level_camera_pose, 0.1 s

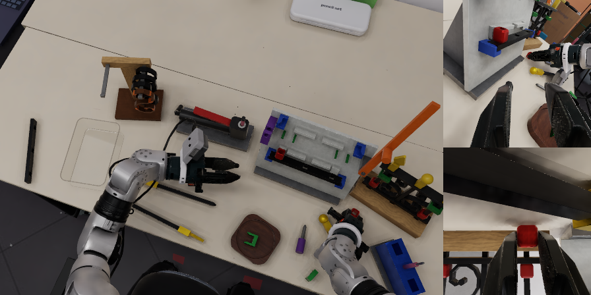R 287 905 185, 43 70 57, -81 1 59, 18. L 24 811 257, 99 16 0, 8 -50 -86, 29. Camera 922, 0 93 36, 100 0 0
R572726296543570557419501559018 L506703314599516500508450414029

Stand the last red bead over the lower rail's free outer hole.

R571721296542572555420501560004
